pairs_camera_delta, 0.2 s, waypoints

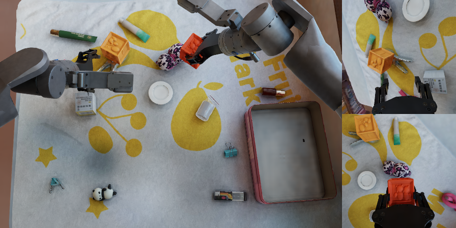R 61 -158 797, -42 -5 91, 59 -78 22, 46. L -186 -106 797, 17 -18 97, -11 97 20, 62. Camera 846, 2 -25 -97

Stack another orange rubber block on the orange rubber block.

R: position x=-19 y=-2 z=-6 rotation rx=+0.3 ry=+0.2 rz=-1.1 grip=-7 | L: position x=-3 y=+10 z=-2 rotation rx=+1.0 ry=-3.4 rz=+8.7 grip=-1
